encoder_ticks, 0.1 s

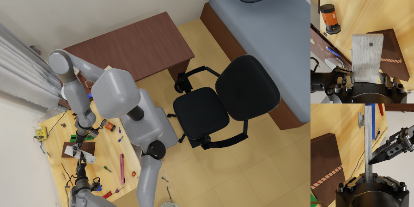R joints -110 -59 63 131 26 -36 11, 485 -3 129, 70 45 -55, 29 53 80, 13. L joints 116 42 -66 -104 61 -20 -33, 449 23 137, 7 -82 -56, 70 44 -56, 59. Camera -7 210 1188, -13 -28 -95, -90 43 0
798,1377,2761,3536,2340,1643,2171,13,3368,2524,1299,863,2738,1817,1672,59

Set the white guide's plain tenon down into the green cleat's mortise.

798,1377,2761,3536,2340,1643,2171,25,3368,2524,1299,863,2738,1817,1672,18
